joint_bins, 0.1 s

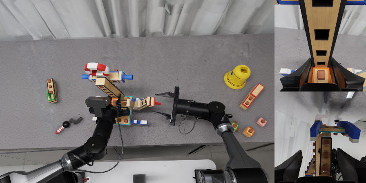R joints 2 79 -46 86 69 52, 281 -78 153, 25 93 -26, -96 20 -21, 69. L joints -61 69 -51 76 47 -103, 304 88 182, 91 -20 -35, -14 -97 19, 31. Camera -6 -8 888, 42 1 -91, -2 -100 -2

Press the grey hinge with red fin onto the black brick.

126 126 117 115 127 132 179 128 128 128 128 128 128 0
